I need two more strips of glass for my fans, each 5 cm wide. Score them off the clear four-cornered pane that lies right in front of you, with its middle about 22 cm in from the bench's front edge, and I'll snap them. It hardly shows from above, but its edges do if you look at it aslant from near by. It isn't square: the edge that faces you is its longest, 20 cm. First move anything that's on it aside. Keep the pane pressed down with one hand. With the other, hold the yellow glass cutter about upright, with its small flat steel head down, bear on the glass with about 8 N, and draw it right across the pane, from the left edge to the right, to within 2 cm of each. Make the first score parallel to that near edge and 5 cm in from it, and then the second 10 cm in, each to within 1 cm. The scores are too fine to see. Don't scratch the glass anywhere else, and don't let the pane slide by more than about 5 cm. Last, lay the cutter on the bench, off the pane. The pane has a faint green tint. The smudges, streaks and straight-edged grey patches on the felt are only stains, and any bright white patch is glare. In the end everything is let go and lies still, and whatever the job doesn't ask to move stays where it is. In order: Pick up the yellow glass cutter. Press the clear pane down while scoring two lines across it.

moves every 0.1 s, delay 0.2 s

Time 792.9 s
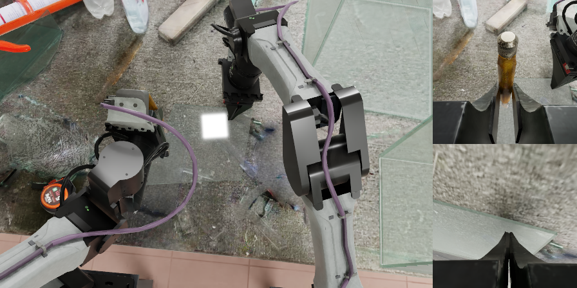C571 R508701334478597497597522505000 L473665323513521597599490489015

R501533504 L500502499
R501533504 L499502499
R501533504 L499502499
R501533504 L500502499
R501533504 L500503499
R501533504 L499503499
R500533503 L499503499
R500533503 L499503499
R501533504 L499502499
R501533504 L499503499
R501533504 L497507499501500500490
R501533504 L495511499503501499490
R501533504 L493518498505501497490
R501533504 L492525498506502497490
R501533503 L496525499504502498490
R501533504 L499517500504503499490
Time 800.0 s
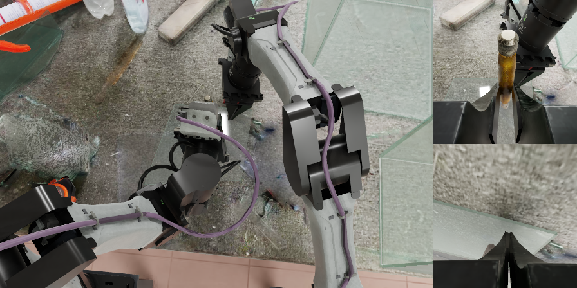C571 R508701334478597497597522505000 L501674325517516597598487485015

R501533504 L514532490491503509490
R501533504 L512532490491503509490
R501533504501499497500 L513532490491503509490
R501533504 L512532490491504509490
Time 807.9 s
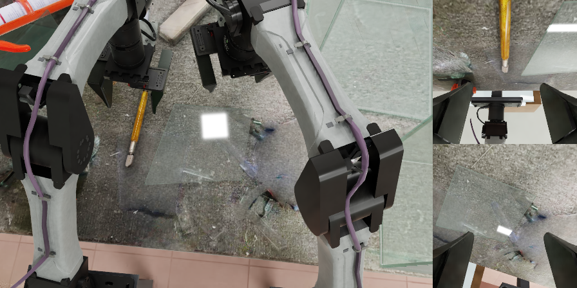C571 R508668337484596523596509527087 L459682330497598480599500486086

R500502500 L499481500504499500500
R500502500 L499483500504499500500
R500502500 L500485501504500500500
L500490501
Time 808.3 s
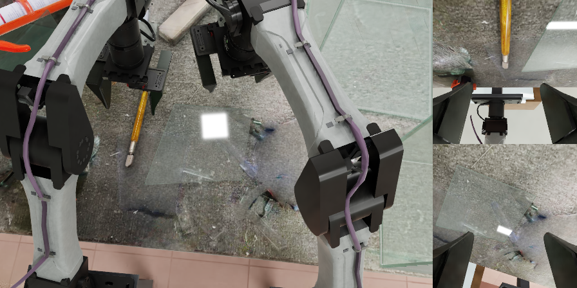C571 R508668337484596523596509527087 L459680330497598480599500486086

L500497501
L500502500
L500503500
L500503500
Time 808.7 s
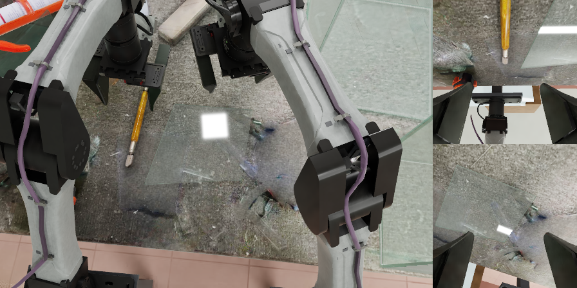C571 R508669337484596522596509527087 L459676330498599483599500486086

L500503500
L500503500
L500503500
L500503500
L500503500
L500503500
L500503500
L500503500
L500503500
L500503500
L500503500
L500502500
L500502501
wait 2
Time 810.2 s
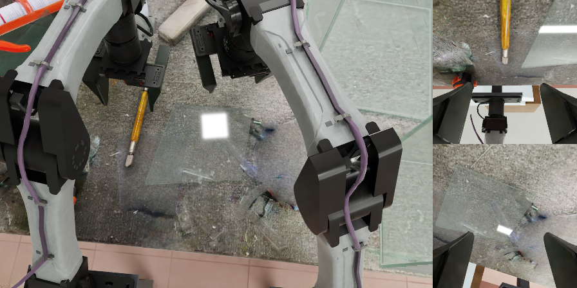C571 R508669337484596522596509527087 L459676329498598482599500486086

hold
hold
hold
hold
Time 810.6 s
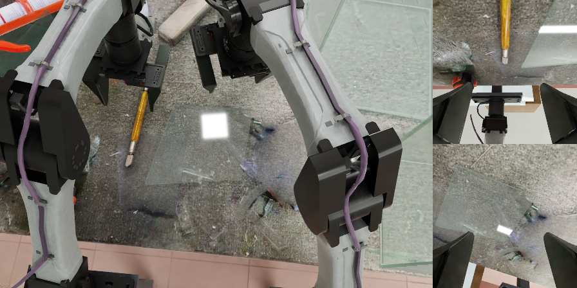C571 R508669337484596522596509527087 L459676330498598482599500486086

hold
hold
hold
hold
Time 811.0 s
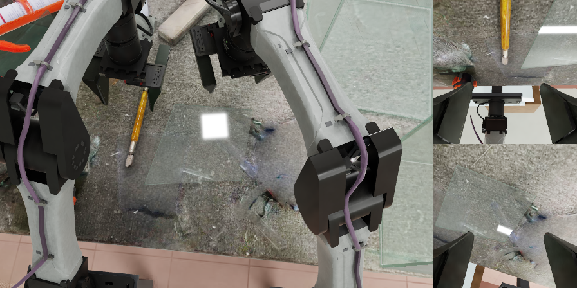C571 R508669337484596522596509527087 L459676330498598483599500486086

hold
hold
hold
hold
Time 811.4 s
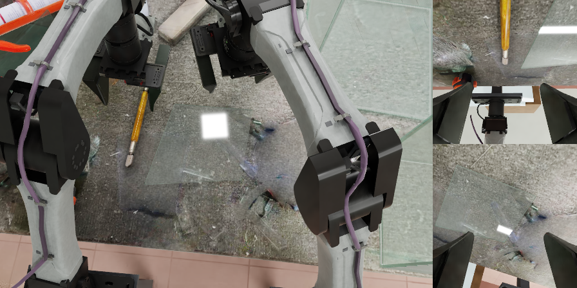C571 R508669337484596522596509527087 L459676330498598483599500486086

done
